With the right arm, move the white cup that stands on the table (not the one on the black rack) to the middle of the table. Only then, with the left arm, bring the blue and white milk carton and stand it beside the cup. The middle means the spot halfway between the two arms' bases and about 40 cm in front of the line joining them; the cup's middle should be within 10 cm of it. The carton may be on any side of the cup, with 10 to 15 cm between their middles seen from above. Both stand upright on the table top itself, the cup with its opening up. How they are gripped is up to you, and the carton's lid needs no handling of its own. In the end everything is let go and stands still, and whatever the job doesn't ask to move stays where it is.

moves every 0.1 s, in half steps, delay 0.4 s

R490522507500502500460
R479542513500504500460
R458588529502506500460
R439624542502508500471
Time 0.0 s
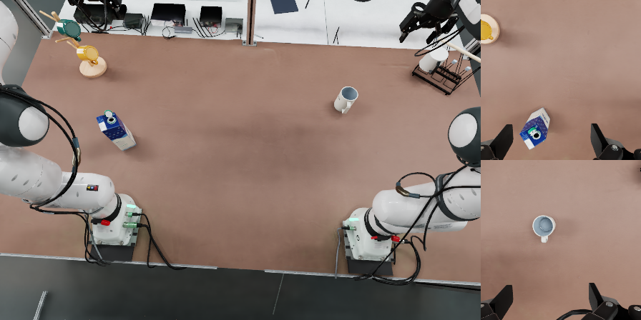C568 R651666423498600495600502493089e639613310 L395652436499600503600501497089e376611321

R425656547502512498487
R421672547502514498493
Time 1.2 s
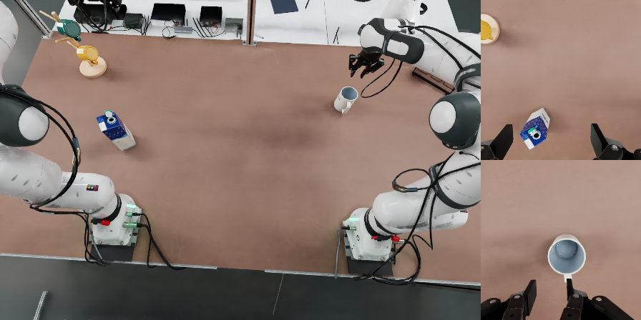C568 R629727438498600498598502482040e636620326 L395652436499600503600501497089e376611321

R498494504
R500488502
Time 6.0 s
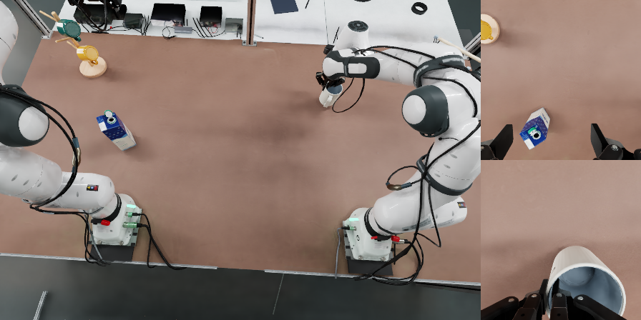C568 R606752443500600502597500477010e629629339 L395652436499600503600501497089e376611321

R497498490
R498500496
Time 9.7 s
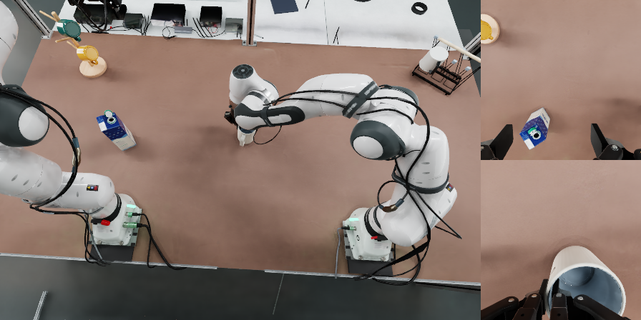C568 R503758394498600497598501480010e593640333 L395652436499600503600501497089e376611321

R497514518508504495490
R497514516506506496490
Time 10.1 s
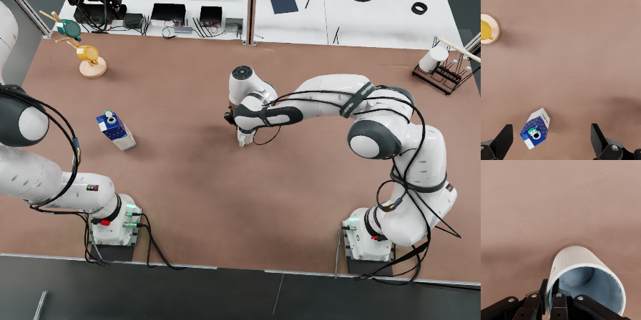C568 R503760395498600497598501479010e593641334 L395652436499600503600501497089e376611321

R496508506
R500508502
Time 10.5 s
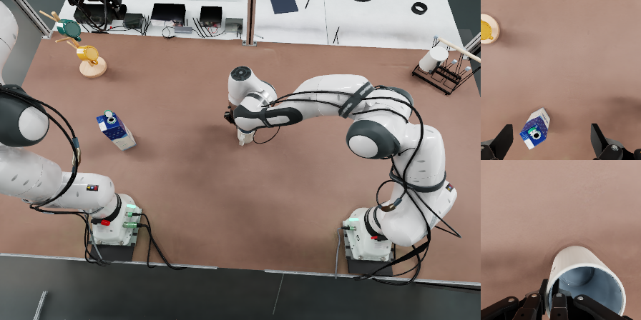C568 R503761396499600499597501478010e592642334 L395652436499600503600501497089e376611321

R506508498
R506508498
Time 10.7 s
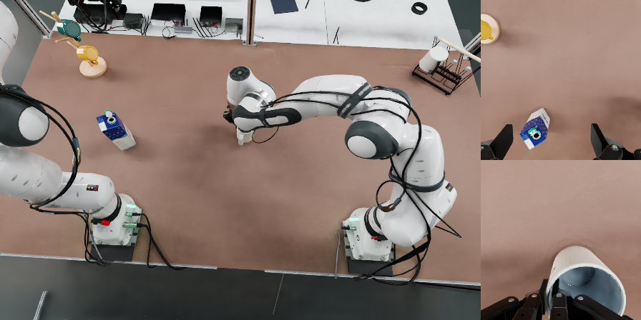C568 R502761397499600500597501477010e591643334 L395652436499600503600501497089e376611321

R506508498
R506508498
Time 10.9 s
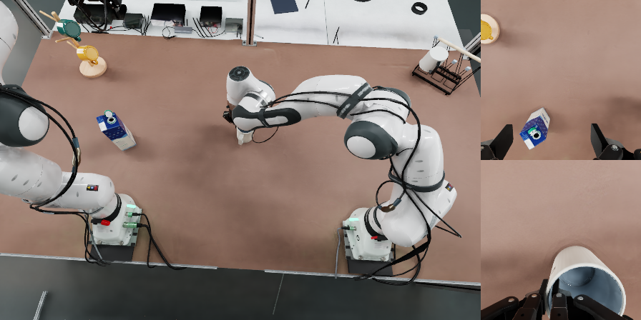C568 R502761397500600500597500477010e591643334 L395652436499600503600501497089e376611321

R506508498
R506508498
R506506498500500500530
R506506498500500500530
R506506498500500500530
R502498498500500500517
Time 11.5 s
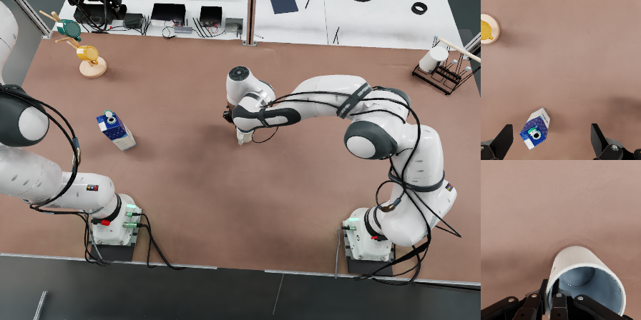C568 R502761397500600500597500477010e591643334 L395652436499600503600501497089e376611321

R496466498
R494438500
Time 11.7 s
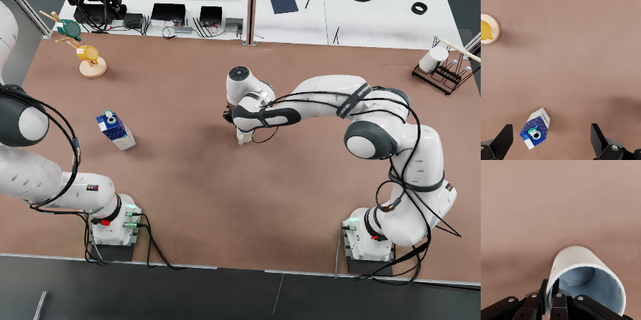C568 R502761397500600500597500477010e591643334 L395652436499600503600501497089e376611321

R500402498
R510376493
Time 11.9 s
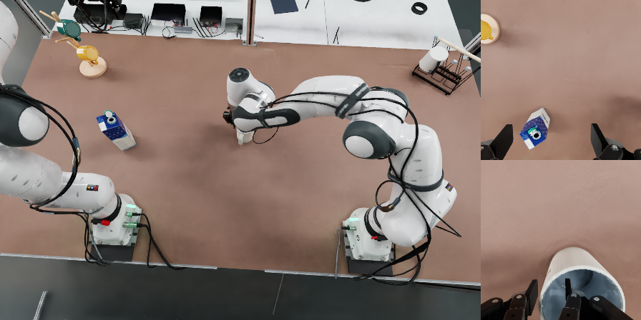C568 R503764397501600499597499477038e591644335 L395652436499600503600501497089e376611321

R551364485
R589364478
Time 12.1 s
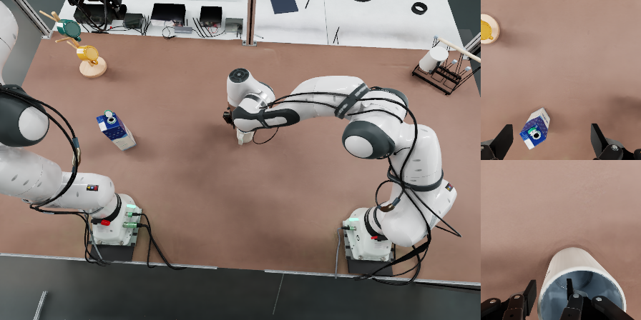C568 R503763397501600499597499477040e591644335 L395652436499600503600501497089e376611321

R638382469
R678402459494498502500
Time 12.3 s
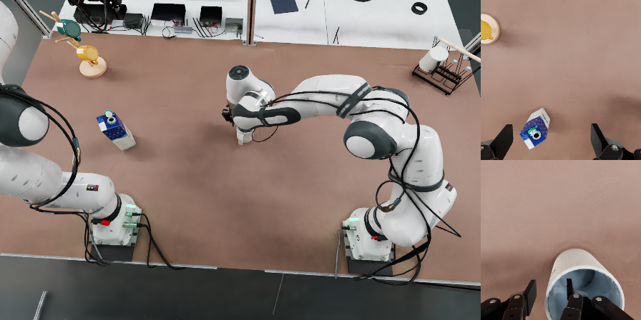C568 R502761398500600500597500477040e591643335 L395652436499600503600501497089e376611321

R703422451492496503500
R711434444494496504500
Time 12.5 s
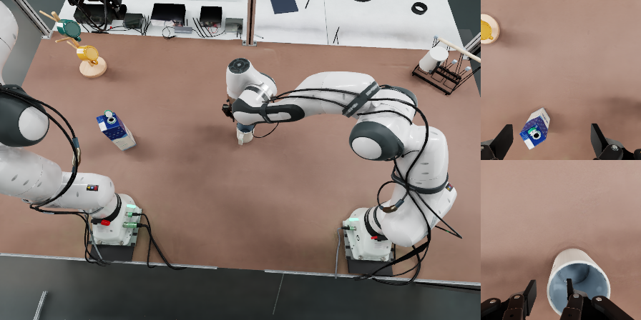C568 R504750399501600502597500477040e594638332 L395652436499600503600501497089e376611321

R703446443496496506500
R695454443498496506500
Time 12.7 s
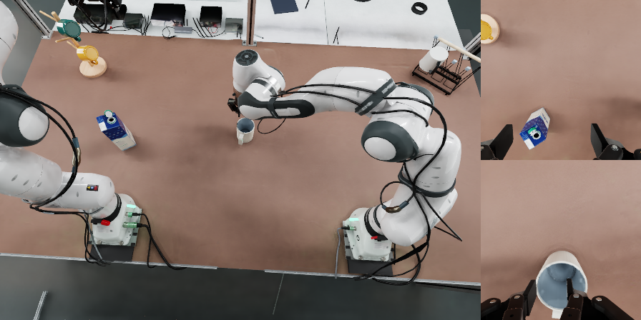C568 R512742400501600503597499476040e599632328 L395652436499600503600501497089e376611321

R657466450500498506500
R621472456500498506500
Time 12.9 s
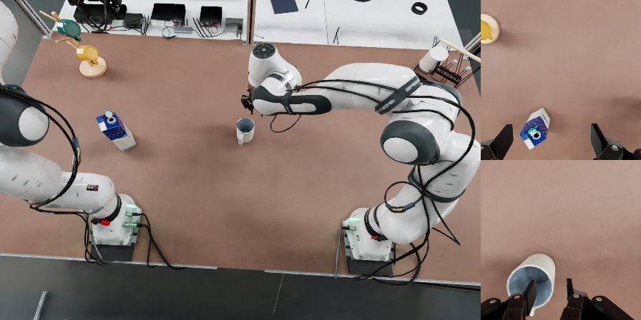C568 R526737399502600501597498476040e607625323 L395652436499600503600501497089e376611321

R568480466501496508500
R530486472501496508500
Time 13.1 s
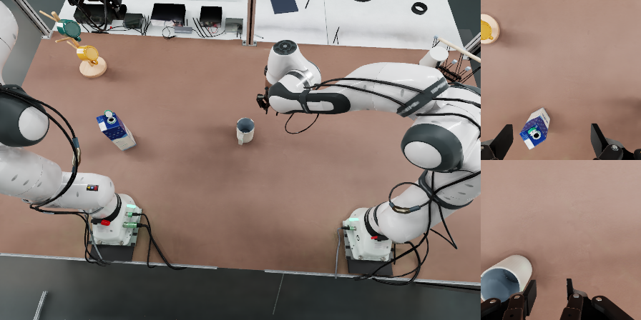C568 R541733398502600500597498476040e615619316 L395652436499600503600501497089e376611321

R509490479501496508500
R501492484499496508500
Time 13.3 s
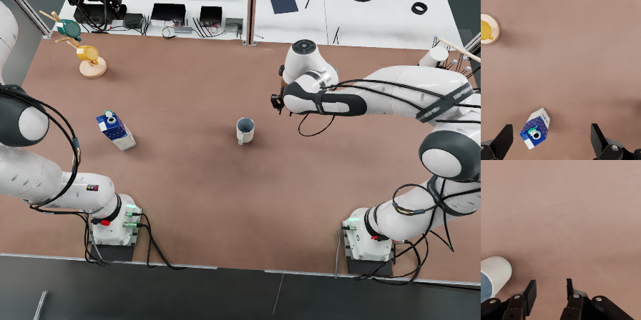C568 R554731396503600500597497476040e620615310 L395652436499600503600501497089e376611321

R499490486498496506500
R499490486498496506500
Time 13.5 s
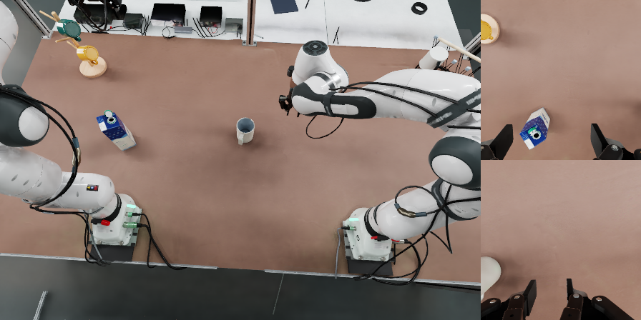C568 R559730394503600500597497476040e622613306 L395652436499600503600501497089e376611321

R501490490
R503490492
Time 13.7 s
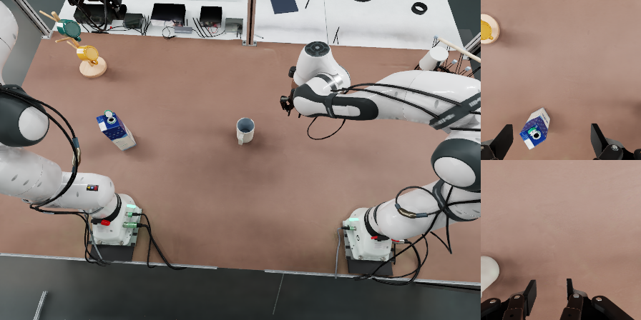C568 R560730393503600500597497476040e623613305 L395652436499600503600501497089e376611321

R504492494
R502496496
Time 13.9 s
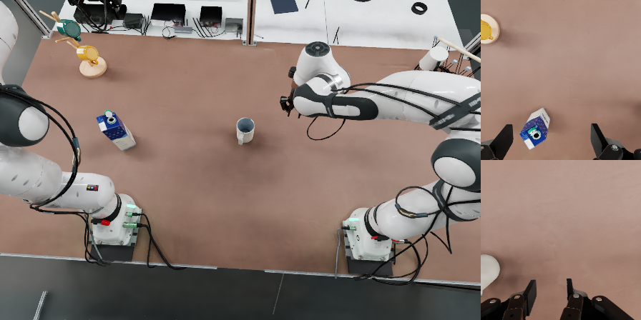C568 R560730393502600500597498477040e623613305 L395652436499600503600501497089e376611321

hold
hold
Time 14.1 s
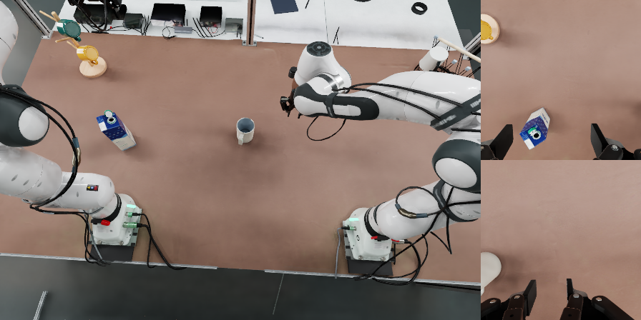C568 R560730392501600499597499477040e623613305 L395652436499600503600501497089e376611321

R496504502
R498502502
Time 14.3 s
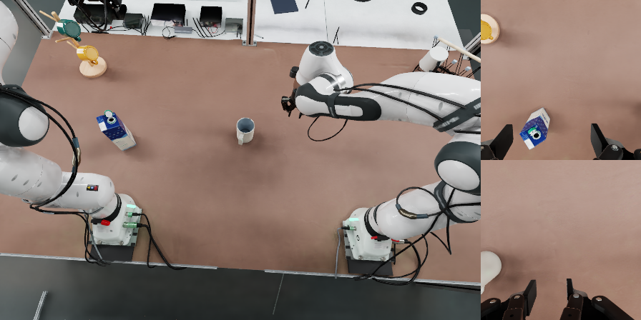C568 R560729392500600500597500477040e624612303 L395652436499600503600501497089e376611321

R498502502
R498502502
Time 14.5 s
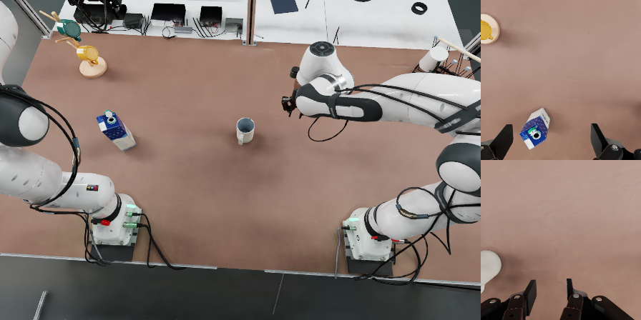C568 R560729391500600500597500478040e624612303 L395652436499600503600501497089e376611321

R498502502
R498502502
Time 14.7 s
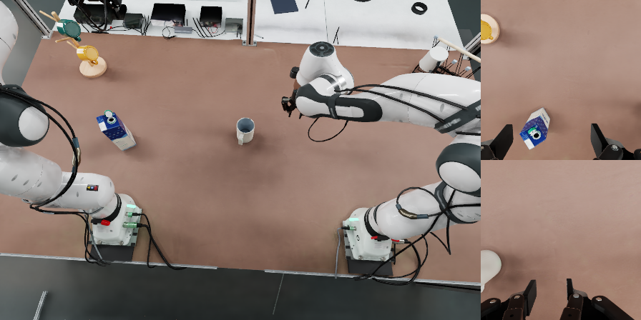C568 R560729391500600500597500478040e624612303 L395652436499600503600501497089e376611320

R498502502
R498502502
R498502502 L491512487500496500500
R498502502 L484526471500490500500
R498502502 L466554440500484500500
R498502502 L452576411500478500500
R498502502 L438596384500474498500
R498502502 L433608364502470498500
R496502502 L435618358504468496500
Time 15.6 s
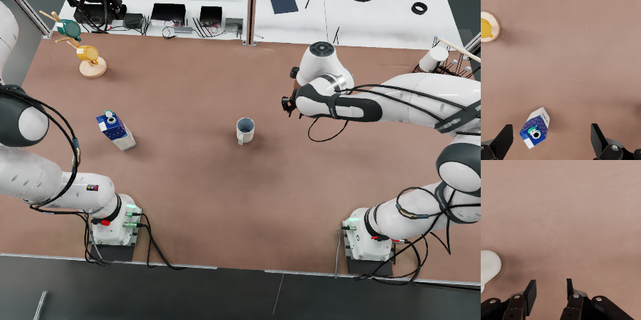C568 R560729391500600500597500478040e624612303 L394654435499600502600501499089e376611319

R496500504 L439626358504466496500
R496498504 L445632363504466494500
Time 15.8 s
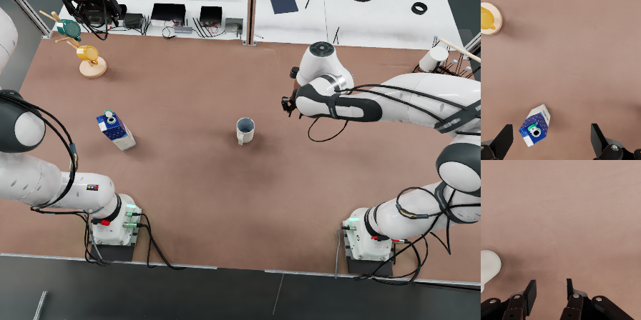C568 R560729391500600500597500478040e624612303 L391660431498600501600502503089e375610315

R498498502 L450638371504466494500
L454642383504466494500
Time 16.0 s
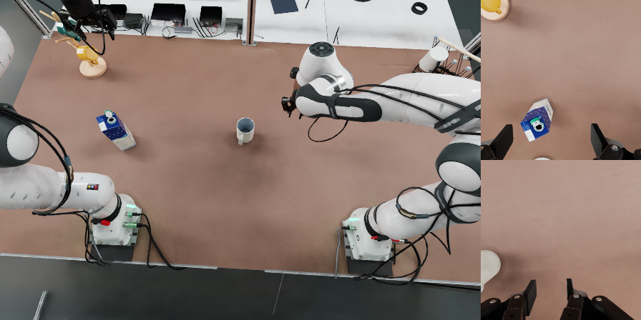C568 R560729391500600500597500478040e624612303 L385668424497600500599503510089e375610306

L459646392504466494500
L466644408506468496500
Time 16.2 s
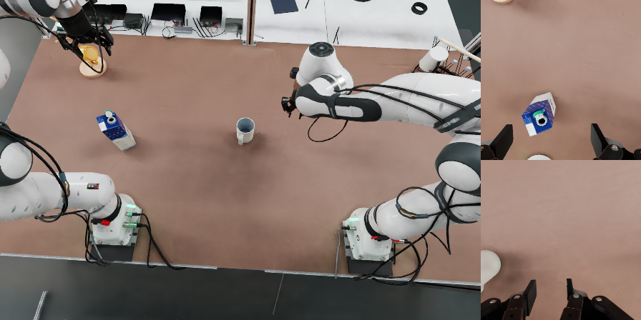C568 R560729391500600500597500478040e624612303 L380677415497600499598503518089e374610296

L471640420506470496500
L482612441506474496500
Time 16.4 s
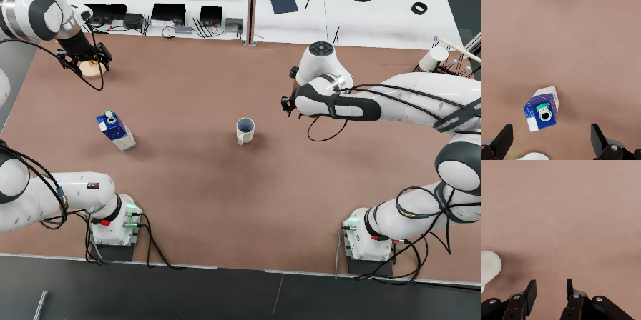C568 R560729392500600500597500478040e624612303 L376687406498600498596503526089e375611288

L491586456506478496500
L498546474506484496500
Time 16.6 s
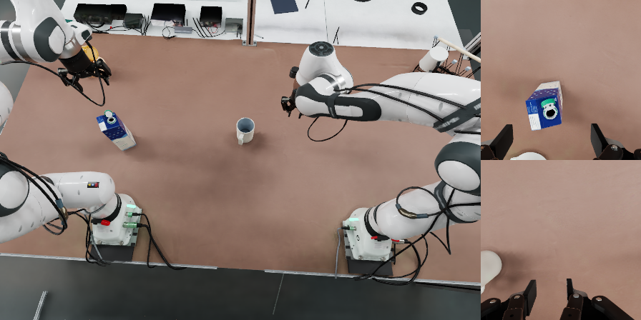C568 R560729392500600500597500478040e624612303 L372698399498600498594503534089e375613282

L501516486506490496500
L504498494506494496500
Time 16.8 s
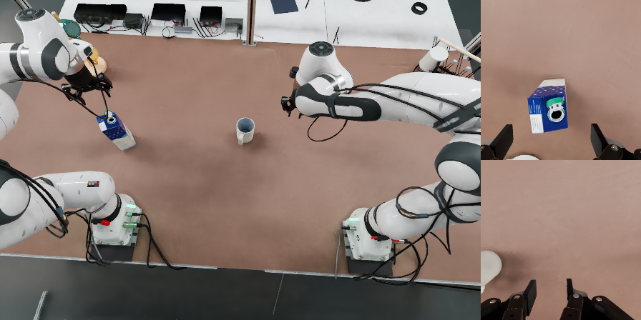C568 R560729392500600500597500478040e624612303 L369709394498600498592503540089e376614279

L504492496506496496500
L504490496506496496500
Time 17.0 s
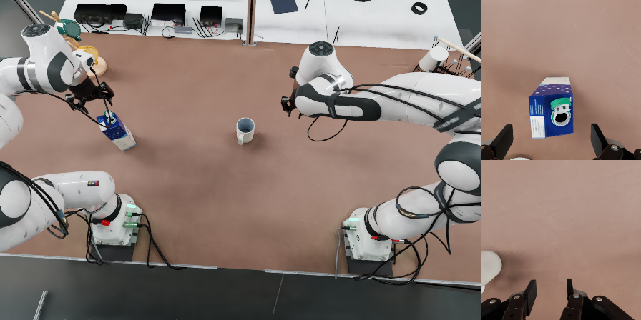C568 R560729392500600500597500478040e624612303 L368716391498600497590503543089e376614278

L504492496506496496500
L502492494504496498500
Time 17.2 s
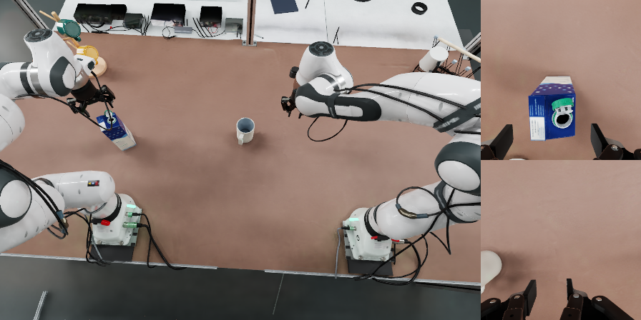C568 R560729392500600500597500478040e624612303 L368719390499600497589502545089e376614278

L502496494
L502500494
